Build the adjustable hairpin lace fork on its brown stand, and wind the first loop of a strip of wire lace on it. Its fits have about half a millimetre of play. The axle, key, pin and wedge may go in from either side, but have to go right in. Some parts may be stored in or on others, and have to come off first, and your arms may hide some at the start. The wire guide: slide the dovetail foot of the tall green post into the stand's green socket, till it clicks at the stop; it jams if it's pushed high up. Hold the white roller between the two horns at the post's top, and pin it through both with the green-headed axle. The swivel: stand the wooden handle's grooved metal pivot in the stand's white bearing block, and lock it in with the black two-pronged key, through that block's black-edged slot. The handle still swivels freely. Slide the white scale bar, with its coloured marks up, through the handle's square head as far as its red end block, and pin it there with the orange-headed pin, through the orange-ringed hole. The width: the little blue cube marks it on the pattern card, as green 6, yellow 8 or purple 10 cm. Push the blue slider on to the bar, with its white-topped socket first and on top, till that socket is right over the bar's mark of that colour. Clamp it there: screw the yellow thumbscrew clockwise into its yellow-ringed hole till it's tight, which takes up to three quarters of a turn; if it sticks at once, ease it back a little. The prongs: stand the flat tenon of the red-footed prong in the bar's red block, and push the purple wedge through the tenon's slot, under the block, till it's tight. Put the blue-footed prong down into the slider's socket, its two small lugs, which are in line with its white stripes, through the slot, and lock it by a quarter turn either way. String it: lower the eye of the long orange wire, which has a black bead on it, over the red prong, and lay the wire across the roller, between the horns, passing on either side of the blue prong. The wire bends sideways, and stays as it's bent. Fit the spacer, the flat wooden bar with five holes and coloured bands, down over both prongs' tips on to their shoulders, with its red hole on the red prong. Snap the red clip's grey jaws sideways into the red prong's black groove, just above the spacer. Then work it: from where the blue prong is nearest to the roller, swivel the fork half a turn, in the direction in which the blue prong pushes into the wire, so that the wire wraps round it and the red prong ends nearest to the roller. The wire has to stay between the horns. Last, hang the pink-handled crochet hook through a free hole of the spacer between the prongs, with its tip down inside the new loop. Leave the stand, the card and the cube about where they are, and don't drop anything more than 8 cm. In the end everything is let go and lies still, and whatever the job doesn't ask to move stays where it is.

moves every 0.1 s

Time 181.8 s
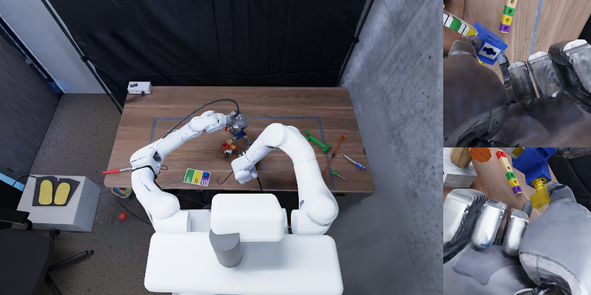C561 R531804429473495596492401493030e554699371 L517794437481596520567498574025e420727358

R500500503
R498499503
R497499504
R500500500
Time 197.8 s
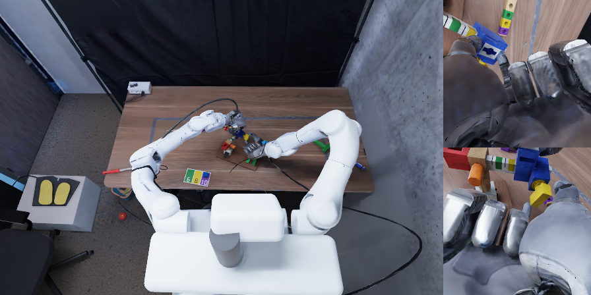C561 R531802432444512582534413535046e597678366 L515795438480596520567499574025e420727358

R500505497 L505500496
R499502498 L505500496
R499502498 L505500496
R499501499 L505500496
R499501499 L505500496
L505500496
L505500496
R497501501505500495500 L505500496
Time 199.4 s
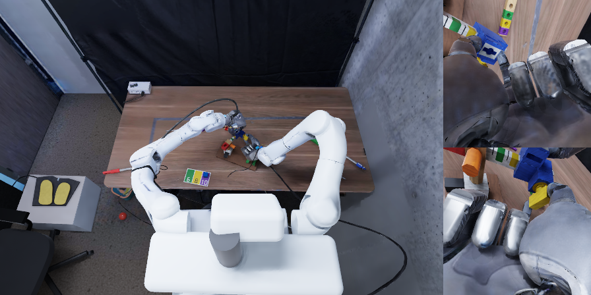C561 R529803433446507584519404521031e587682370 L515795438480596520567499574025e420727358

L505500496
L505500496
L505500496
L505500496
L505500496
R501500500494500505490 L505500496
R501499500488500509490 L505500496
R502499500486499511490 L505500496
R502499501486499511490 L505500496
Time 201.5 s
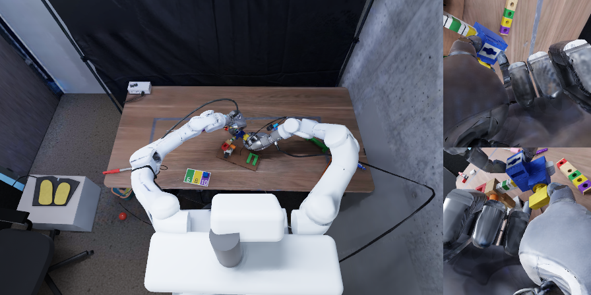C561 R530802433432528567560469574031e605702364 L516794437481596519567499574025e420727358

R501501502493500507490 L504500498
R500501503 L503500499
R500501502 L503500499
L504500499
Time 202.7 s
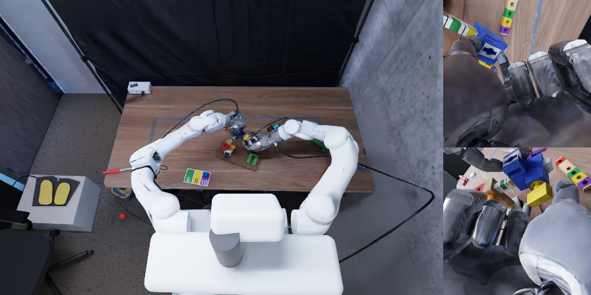C561 R530804433434527570561465571047e606702363 L516795437481596519567499574025e420727358

R501494496514501489500 L504500499
R502494496514500489500 L504500499
R501496497514500488500 L504500498
R498496497513500488500 L504500498
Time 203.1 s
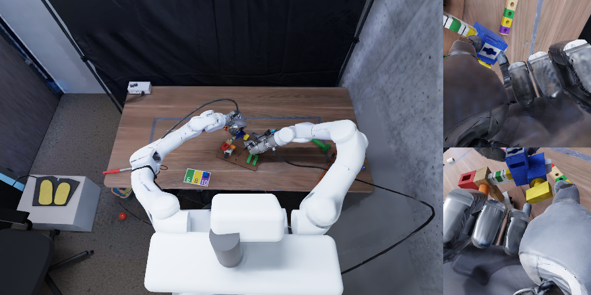C561 R531803432439523576554442561047e607689363 L516795437481596519567499574025e420727358

R496496497513500489500 L504500499
R497497497514500489500 L503500499
R497498496513500489500 L504500498
R497498496513500489500 L504500498
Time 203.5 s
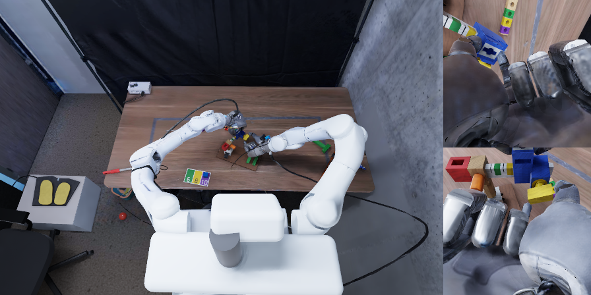C561 R530803432444517581544423547047e603682364 L516795437481596519567499574025e420727358

R497498497513499489500e490496504 L503500499
R497500496513499489500e488500506 L503500499
R495500497513500489500 L504500499
R494501495513500489500 L504500499
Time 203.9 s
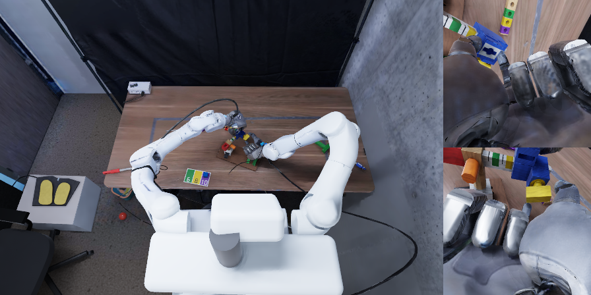C561 R531803432446510584529409530047e596682367 L516795437481596519567499574025e420727358

R494501496513500489500 L504500499
R495502495513499489500 L504500499
R494502495513499489500 L504500498
R495503495512500489500 L504500498
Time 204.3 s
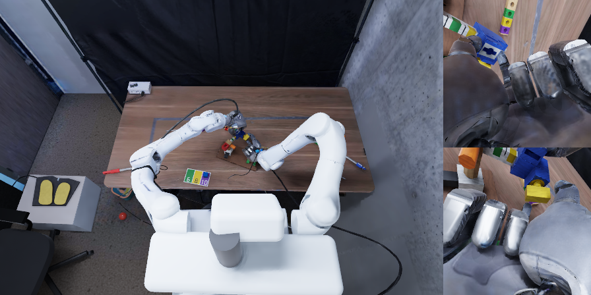C561 R531803432448503585513401511047e587688371 L516795437481596519567499574025e420727358

R495504496511500490490 L503500499
R497504498510500490490 L503500499
R499503500510500490486 L504500499
R499502501510500490490 L504500499
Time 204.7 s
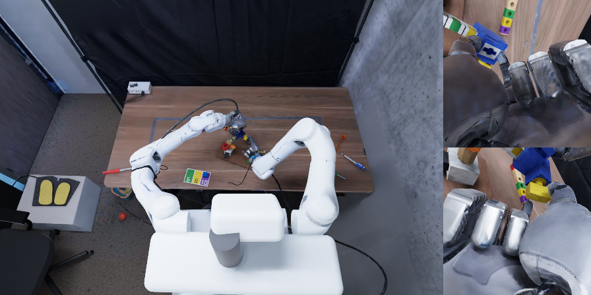C561 R531804432448497585497400495031e579697373 L516795437481596519567499574025e420727358

R498502499506500495500 L504500499
R497502498 L504500499
L504500499
R500498502 L504500499
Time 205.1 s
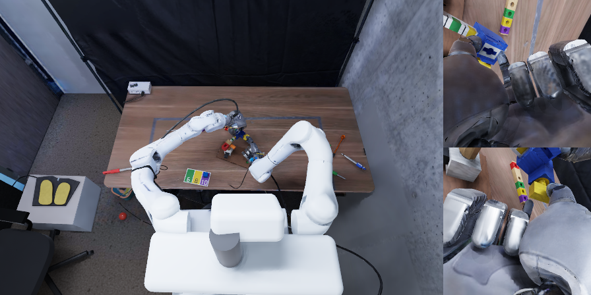C561 R530804432448496585495400492028e577701373 L516795437481596519567499574025e420727358

R500499501 L504500499
L504500499
L504500499
L504500498
L504500499
R498499503501500498500 L503500499
R497499505502500497500 L504500499
R495499504 L504500499
R498501502499500500472 L504500499
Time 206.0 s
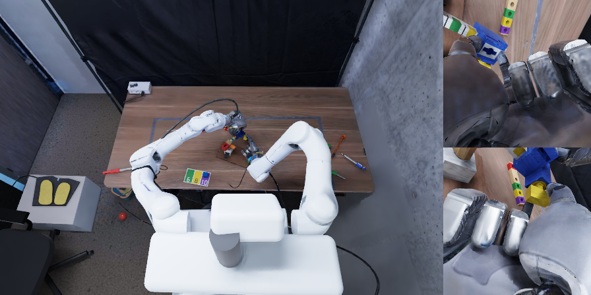C561 R530804433448496585492401490020e575701373 L516795437480596519567499574025e420727358

R501500502498500500472e490489501 L504500499
R500499502499500500492e490490501 L504500499
R500499502500499500492 L503500499
R500499502501499500492 L504500499
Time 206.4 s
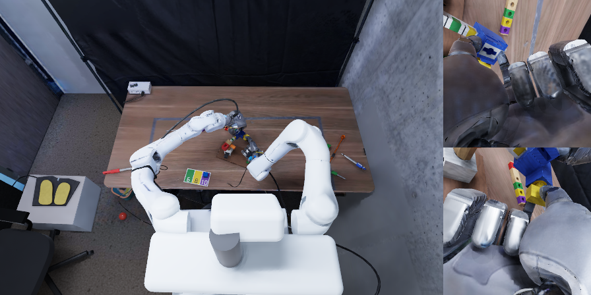C561 R530804433448497585493401492012e573699373 L516795437480596519567499574025e420727358

L504500498
L504500498
L504500499
L504500499
L504500498
R500499501495500504492 L504500498
R500499501490500508492 L504500499
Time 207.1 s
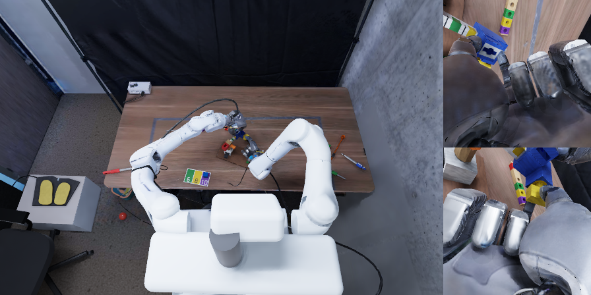C561 R530804434448499585497400496012e575696373 L516795437480596519567499574025e420727358

R500498501488500510492 L504500498
R500498501488499510492 L504500498
R501498501488499510492 L504500498
R501498501489499510492 L504500498
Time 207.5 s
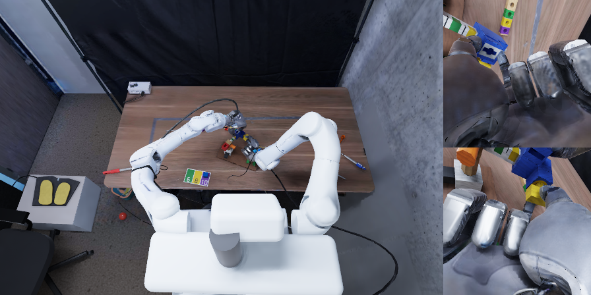C561 R530804434447506585511402514012e582685372 L516795437480596519567499574025e420727358

R501498501489499510492 L504500498
R501498501488500510492 L504500498
R501498501488500510492 L504500498
R500498501489499510492 L504500498
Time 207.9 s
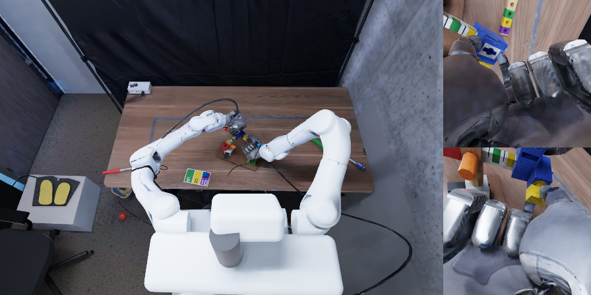C561 R530804434445512583525408530012e591680369 L516795437480596519567499574025e420727358

R501499501489499510492 L504500498
R501499501488499510492 L504500498
R501499501488500510492 L504500498
R500499501488500510492 L504500498
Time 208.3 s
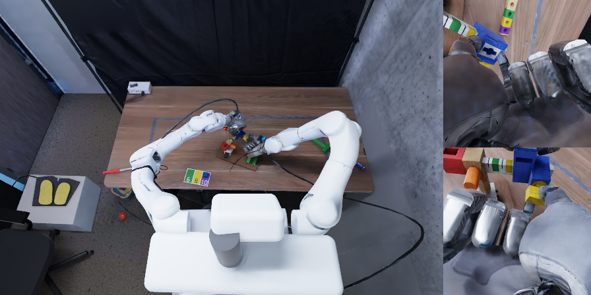C561 R530804434443517580536417544011e598680366 L516795437480596519567499574025e420727358

R500499501488500510493e520513493 L504500498
R500500501488500510493e519516493 L504500498
R499500501488500511493 L504500499
R499500501488500511493 L503500499
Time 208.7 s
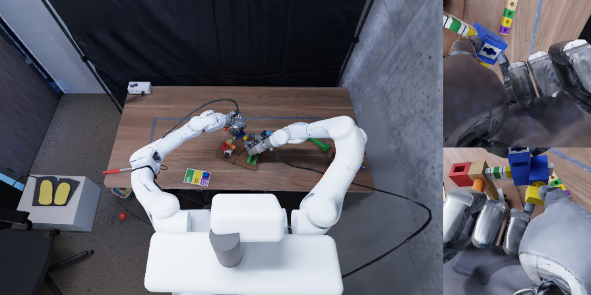C561 R530804434439523576546432557010e604685364 L516795437480596519567499574025e420727358

R499500502489500511493 L503500499
R499500502489500511493 L503500499
R500500500500500500493 L504500499
R500500500500500500493 L504500498
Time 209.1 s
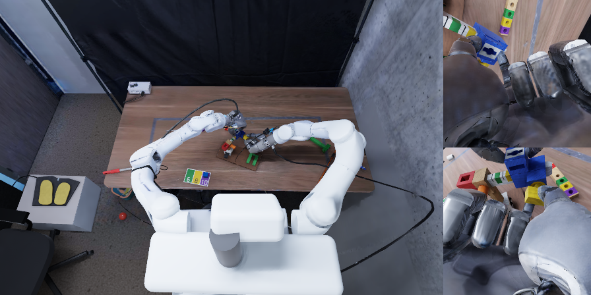C561 R530804434437525574553444564010e606691363 L516795437480596519567499574025e420727358

R500498498 L504500498
L504500498
L503500499
L503500499
L503500499
R499500499500500500524 L503500499
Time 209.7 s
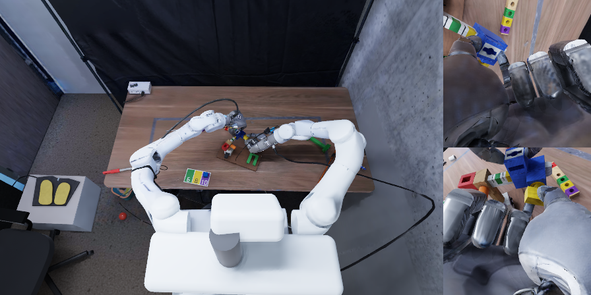C561 R530803434437525573553445565009e606691363 L516795437481596519567499574025e420727358

R499500499500500500524 L503500499
R499500499500500500516 L503500499
L503500499
L503500499
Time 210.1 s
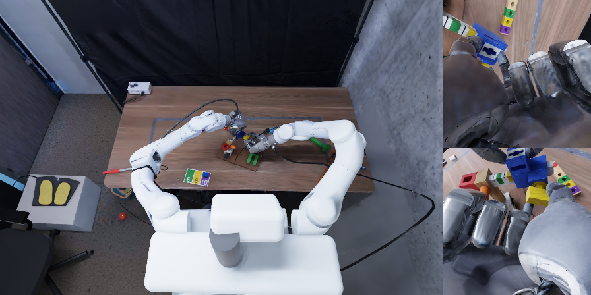C561 R530803433437525573553446565028e607691363 L516795437481596519567499574025e420727358

L503500499
L503500499
R509502495 L503500499
R517503490 L503500499
R528498488 L503500499
R532490488 L503500499
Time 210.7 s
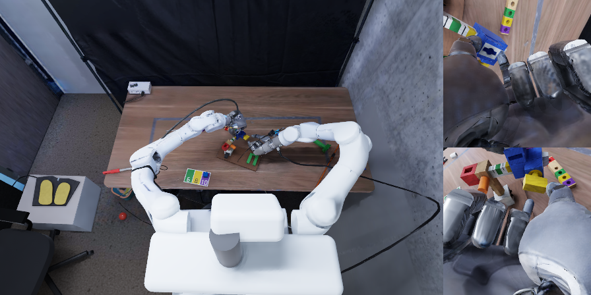C561 R535803430437525573553446565028e610690361 L516795437481596519567499574025e420727358

R526489493 L503500499
R525488495 L503500499
R529485494 L503500499
R530486496e522498480 L503500500
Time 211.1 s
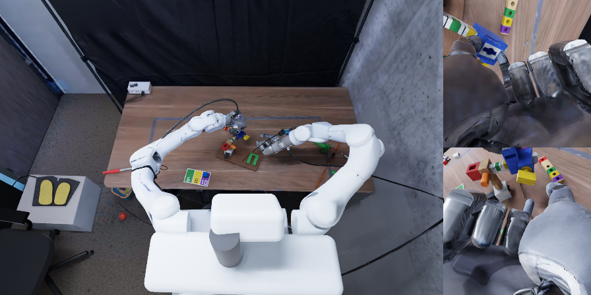C561 R548798427437525573553445565028e618686354 L516795437481596519567499574025e420726358

R531487496e522501478 L505500497500506500490
R531486497 L508500494500511500490
R528487498 L508500495500512500490
R532493497 L508500494500512500490
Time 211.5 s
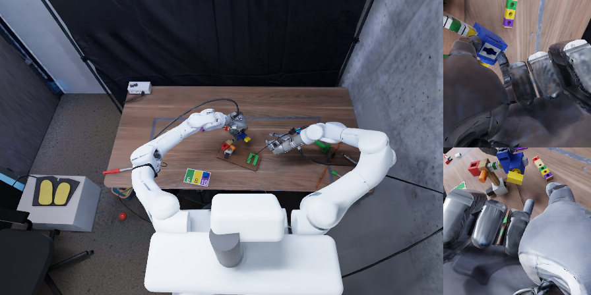C561 R560793426436525573553446565028e625686347 L518795435484596522577499564025e421725359

R533497496e515509482 L508500494500513500490
R532499497e514511483 L507500494500512500490
R517498499 L505500497500507500490
R505499500 L506500495500510500490
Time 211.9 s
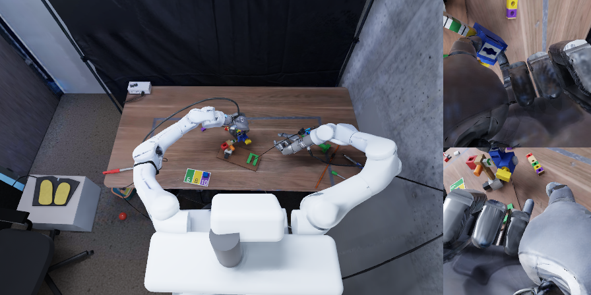C561 R569792425437525573553445565028e629688342 L519795433487596524585499553025e424722362

L508500491500516500490
L508500490500519500490
L508500490500519500490
L506500494500511501490
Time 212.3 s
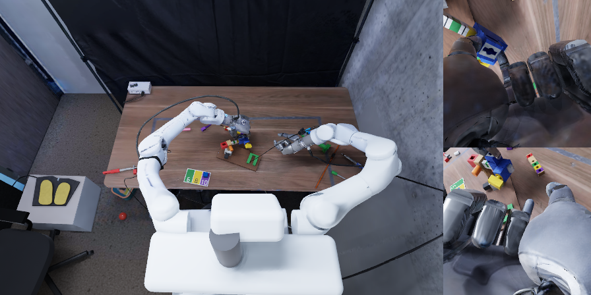C561 R569792425437525573553445565028e629688342 L521795429493596526595498531025e430718366

L505500494501509501490
L504500492501512500490
Re503505497 L504500492500512500490
Re503505497 L504500493500511501490
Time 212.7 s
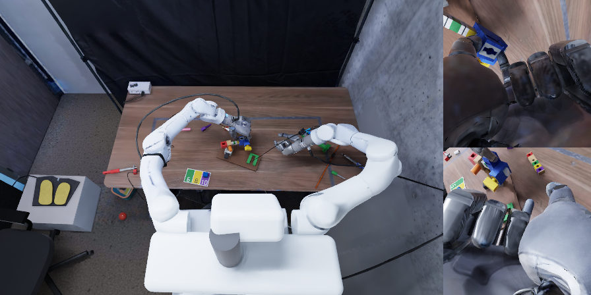C561 R570792424437525573553445565028e629689341 L522794426497596527598498517025e434715368

L504500493500512501490
L504500492500513501490
L503500494500509501490
L503500497500503501490
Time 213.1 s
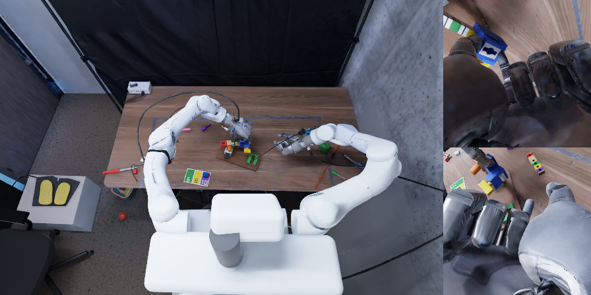C561 R569792424437525573553445565028e630689341 L522795424500596527600498505025e440712370

L502500499
L502500499
L502500499
L502500499
L502500499
L502500499
L502500499
R508494491 L502500499500501500520
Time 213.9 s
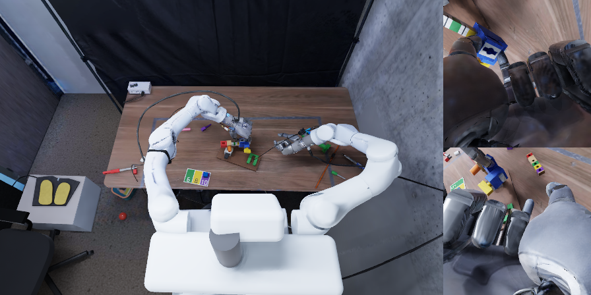C561 R569792424437525573553445565028e630689341 L522795424500596527600499505025e440712370

R515488482 L502500499500501500520
R522474477 L499489496500500500514
R524462475 L499473496
R516461490501503504500 L484473497501495498500
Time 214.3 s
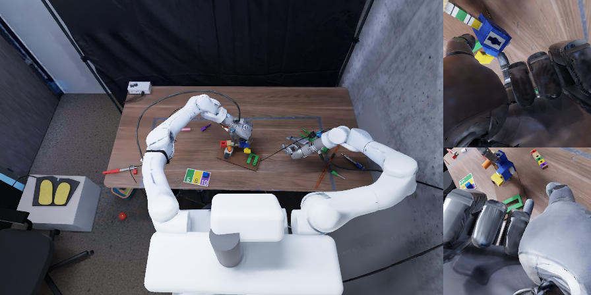C561 R578783414437526573554447565028e637687326 L521791420499597526600500505038e436711369

R506466505500506506500 L469480499502491498500
R502473509500507506500 L463488499501489498500e449496481
R498483514499508507500 L461494498501489499500e453496479
R494489520499509508500 L458495499501489500500
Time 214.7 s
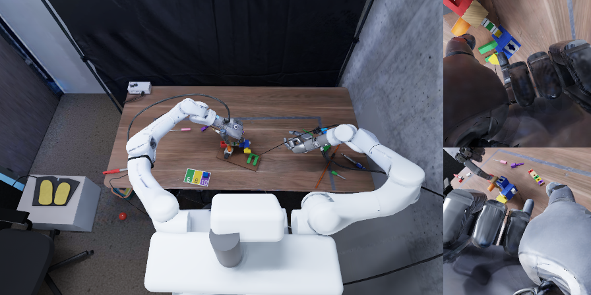C561 R578773419443521580566453559029e638687321 L509788418497597526598499518038e419711362

R494493522499509508500 L460495499501489499500
R493495522498509508500 L461496499501489498500
R492497523498509508500 L461497498501489498500
R492497523498508508500 L461498499500489499500
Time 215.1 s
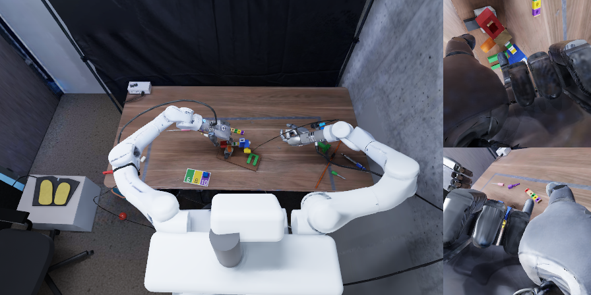C561 R575771428452516586578463551029e637687326 L495787416494597525595497531038e405711352

R493498522498508508500 L460499498500489499500
R493497523498509509500 L460498499501489499500
R492496522498508509500 L461499498501489499500
R493497521498508508500 L461499498501488499500
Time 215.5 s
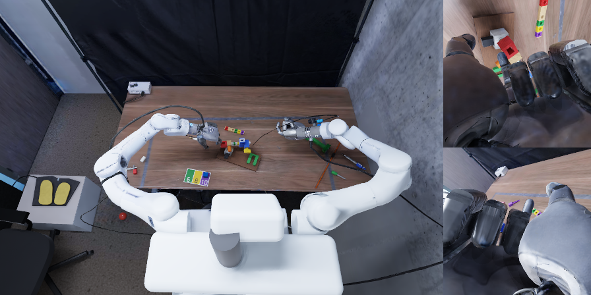C561 R573769437461513591588476541029e635688331 L481788414492597524590496544038e395710341

R494496522498509508500 L461499498501488499500
R494497521498508509500 L461499498501489499500
R494497521498508509500 L461499498501489499500
R495498521498509509500 L461500498500489499500
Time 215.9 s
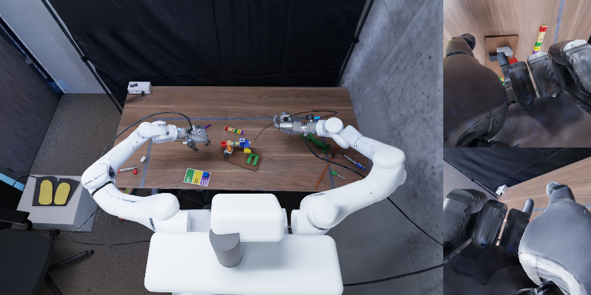C561 R571767446471511595595489530029e633690336 L466790412489597522582496557038e388708329

R496497520498508509500 L462500498500489499500e488496471
R497498519498508509500 L461500498501489499500e489496471
R497498519497509509500 L461502497501489499500
R497498517497508509500 L461504495500489499500
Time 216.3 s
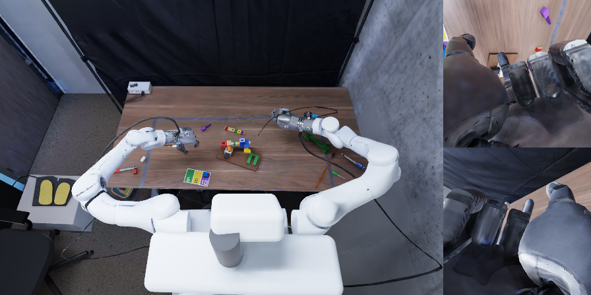C561 R570765454482512598598503518029e631693339 L452791410488597520573495568038e384706319

R498498517497508509500 L462501497501489499500
R499499517497509509500 L461501497501489500500
R499500516497508509500 L459507493500489499500e499520466
R499501515497508509500 L451515485498487499500e499518462
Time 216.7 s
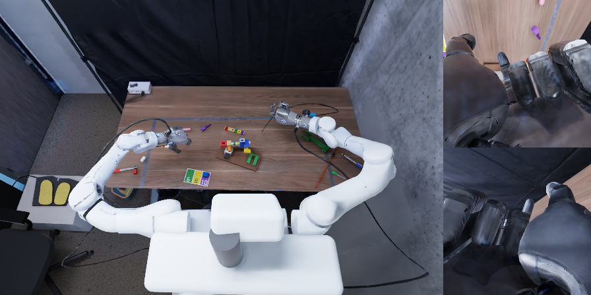C561 R570765461492515599599516505029e629696342 L443789411486597522567493574038e383708312

R501501515497509509500 L445515483498484499500e499515459
R501501514497508509500 L442514483498483499500e499511459
R501501512496507509500 L438515481497482498500e500516456
R502502512496508509500 L434515480497481498500e501525455
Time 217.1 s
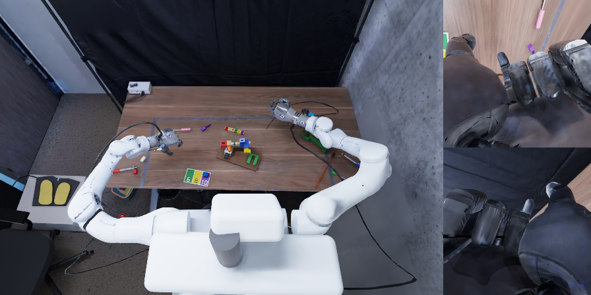C561 R571765466502520598595529492029e628698344 L431791409485597520558493581038e383712303

R503503512496508509500 L435515481498481498500e502531456
R502505511495508510500 L437516481498482498500e504534460
R503505510495508510500 L450516484498485497500
R503505509495508509500 L466508492500489497500
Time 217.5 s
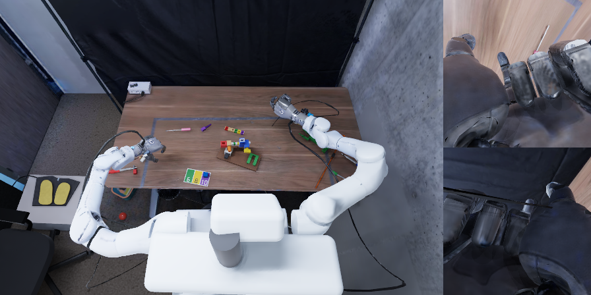C561 R573767471511527596589541478029e627701345 L410797403483598514540494592039e384722291

R503507508495507509500 L464502497501489498500
R503507507495507509500 L462503497501488499500e505517487
R503508507495507509500 L462504497500489499500e505517488
R503509506494507509500 L465503498501489498500
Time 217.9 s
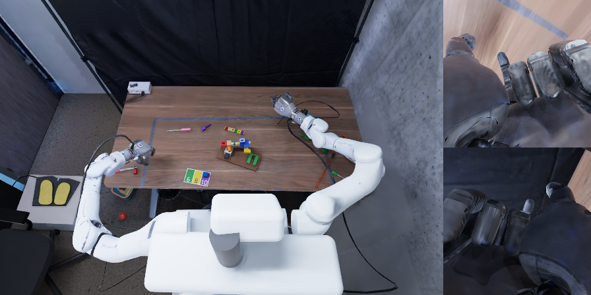C561 R575770473517536592580550466029e626703346 L396800400482598510527495596039e386727286

R503510505494507509500 L462500501502488498500
R504509504494507509500 L463501499502489499500
R502511503494507509500 L462504497501489499500
R502511502494507509500 L462504498501489499500
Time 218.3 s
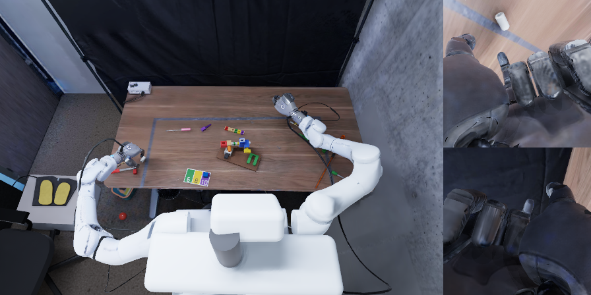C561 R578774475521546586568556453029e625705346 L383802399482598507513495599039e387729284

R501512501494506509500 L462504498501489499500
R502512501493506509500 L463504498502489499500
R502513500493506510500 L462504498502488499500
R501512500493506509500 L463504498501489499500
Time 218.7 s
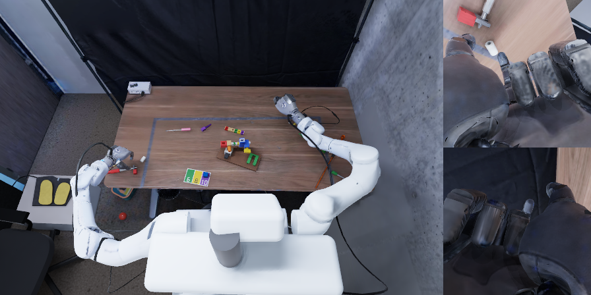C561 R579779475521557579555560442029e625707346 L369805396482598505499495600039e387730283

R500514498493506509500 L463505498501489499500
R499514497493506510500 L462505499502489499500
R499514496493505509500 L464505500502489499500
R499516494491505510500 L466512500501490500500
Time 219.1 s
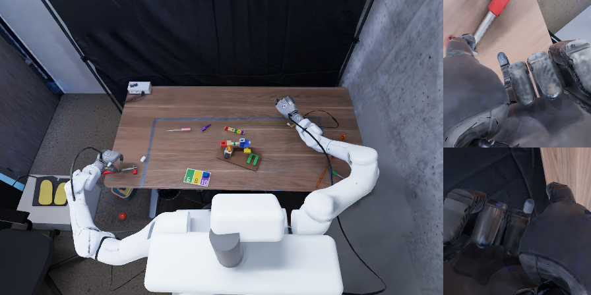C561 R579785474519568571542560432029e625709346 L355810394482598502485496599039e387731284

R499518493490507512500 L468517501502491500500
R499513495493505509500 L478512502502493500500
R497514493492504509500 L489502504502496499500
R497518491490506512500 L497495506
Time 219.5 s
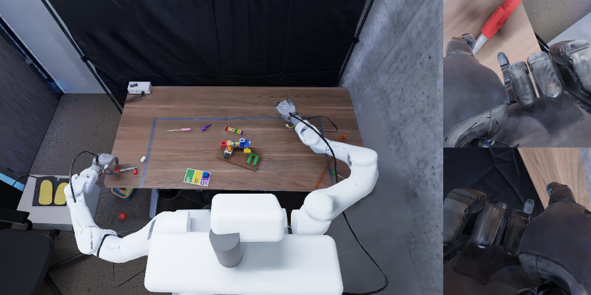C561 R579791471513579560527555421029e625710346 L349815393483599501478496597039e388733286

R495520487489506514500 L497495505
R492521484488505515500 L498495505
R491519483488505515500 L498495505
R489518483488504515500 L498495505
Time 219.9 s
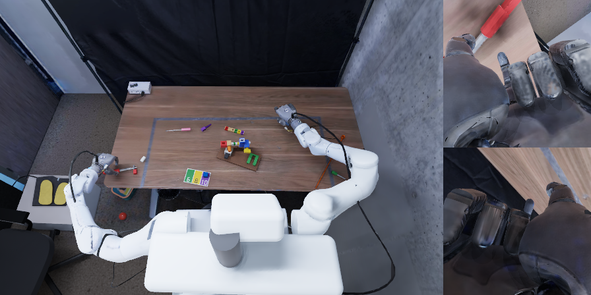C561 R575799465498589545510545411029e626712344 L349815394483599501478495597039e388733287

R486516481488503515500 L498496504
R487515481488503514500 L498497502
R485513479488502515500 L498498501
R483511478489502515500e504508491
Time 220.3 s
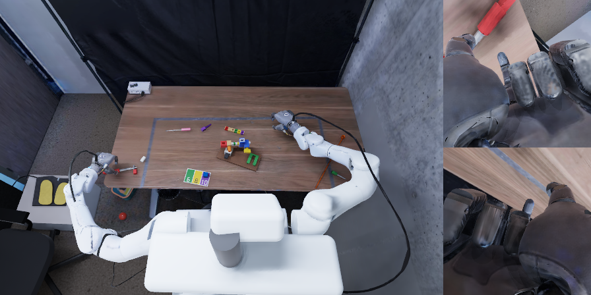C561 R569805456480593530498530405029e627713342 L348814394483599502477494597039e388733287

R484508477489502515500e505508490
R481506475489501516500
R480503474490499516500
R480501474490499516500
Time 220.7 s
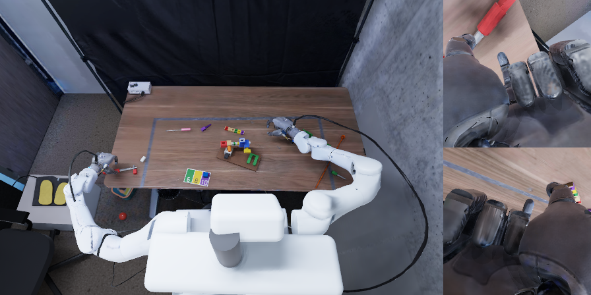C561 R561806446458590516493514401029e629715338 L348814394483599502477494597039e388733287

R482498474490499516500
R482494473491498516500
R482491472491498516500
R483489472492498516500
